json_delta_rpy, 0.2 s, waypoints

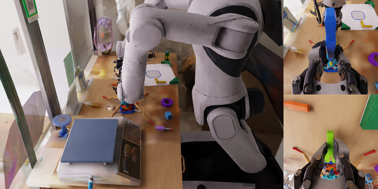R 427 -170 33, 6 0 -100, -98 -18 -6, 13. L 394 -11 167, 20 -90 -40, -98 -21 -1, 15. Camera 245 1013 825, 6 -81 -58, -100 -7 0

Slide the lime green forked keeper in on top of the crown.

{"right": {"position": {"x": -0.3, "y": 0.0, "z": -0.3}, "rotation": {"roll": 0.0, "pitch": -0.1, "yaw": 0.0}, "grip": 0.00}, "left": {"position": {"x": 1.6, "y": 4.1, "z": -1.2}, "rotation": {"roll": 0.4, "pitch": 0.4, "yaw": 0.3}, "grip": 0.10}}
